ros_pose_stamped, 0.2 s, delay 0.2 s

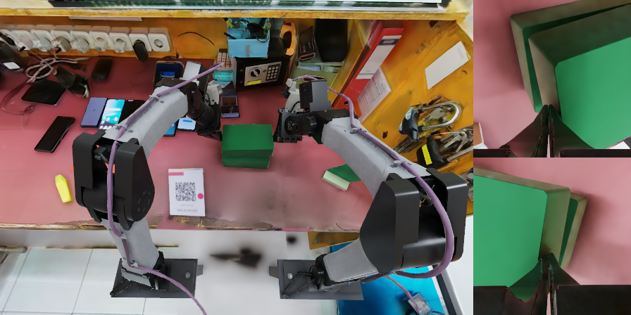R 397 -112 120, 49 40 -78, 19 -92 -35, 0. L 401 64 115, 23 -42 -88, -13 -91 40, 0. Camera 31 12 694, 45 0 -89, 1 -100 1
right_pose: {position: {x: 0.3968, y: -0.1119, z: 0.1198}, orientation: {x: -0.941, y: -0.046, z: -0.271, w: 0.197}}
right_gripper: {position: 0.0000}
left_pose: {position: {x: 0.4007, y: 0.0636, z: 0.1151}, orientation: {x: 0.968, y: -0.041, z: 0.128, w: 0.210}}
left_gripper: {position: 0.0000}

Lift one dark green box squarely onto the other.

right_pose: {position: {x: 0.3865, y: -0.1108, z: 0.0879}, orientation: {x: -0.945, y: -0.039, z: -0.257, w: 0.197}}
left_pose: {position: {x: 0.3968, y: 0.0631, z: 0.0875}, orientation: {x: 0.969, y: -0.041, z: 0.124, w: 0.211}}
